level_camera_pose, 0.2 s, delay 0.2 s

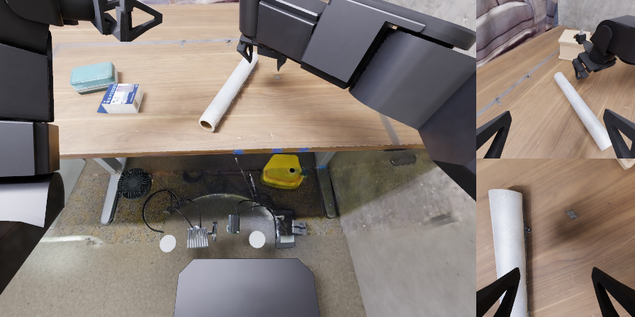R 69 364 505, 10 97 23, 92 0 -40, 78. L -180 201 445, 71 37 59, 64 0 -77, 99. Base. Camera 454, -1 87 50, 100 1 0
R517591376510597523592500460078 L455550361571537559564500423099 B500500500

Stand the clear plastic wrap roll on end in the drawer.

R517591376510597523592500460080 B500519500
